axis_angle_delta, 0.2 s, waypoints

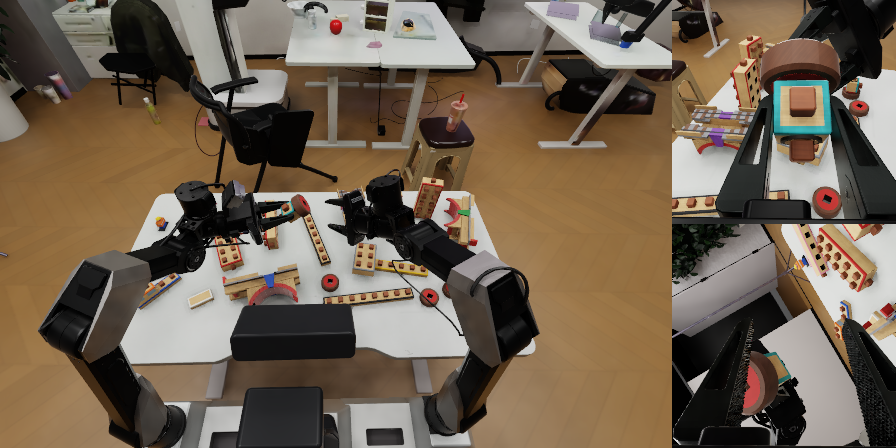R 382 -68 257, 57 70 -43, -53 -10 -84, 54. L 362 31 296, 25 -97 1, -97 -25 -5, 31. Camera -86 -54 804, 62 -4 -78, -4 -100 1

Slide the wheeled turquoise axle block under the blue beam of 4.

right position: 0.5 -1.5 0.9; rotation: 0.06 -0.97 0.25 7.8; gripper: 5.3
left position: 0.7 -1.2 1.5; rotation: -0.53 0.85 -0.06 8.3; gripper: 0.0
